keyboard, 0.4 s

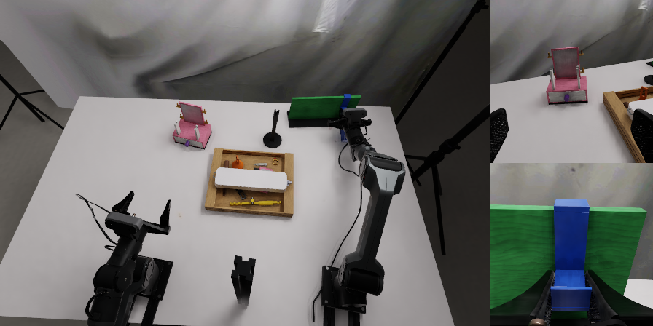R 402 852 745, -2 19 98, 100 -1 2, 23. L -264 716 300, 19 13 97, 97 11 -21, 100. Camera 930, 0 86 51, 100 0 0

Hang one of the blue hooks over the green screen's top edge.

R> i1 z11
